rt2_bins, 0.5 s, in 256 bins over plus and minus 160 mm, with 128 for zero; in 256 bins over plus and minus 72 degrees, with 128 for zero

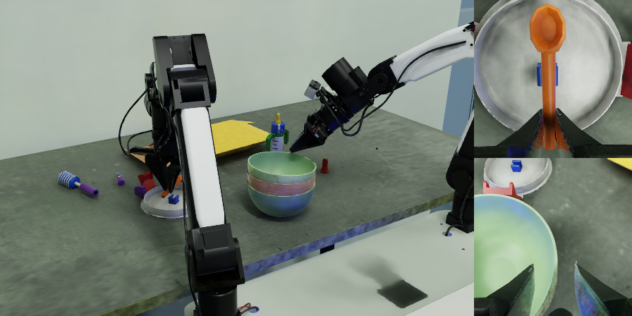R 297 -75 128, 46 56 -69, 71 -69 -10, 30. L 400 193 51, 0 0 -100, -79 -61 0, 9. Camera -640 667 592, 78 -49 -38, -53 -85 0

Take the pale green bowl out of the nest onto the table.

0 135 137 116 128 128 128 255 128 128 103 128 128 128 255
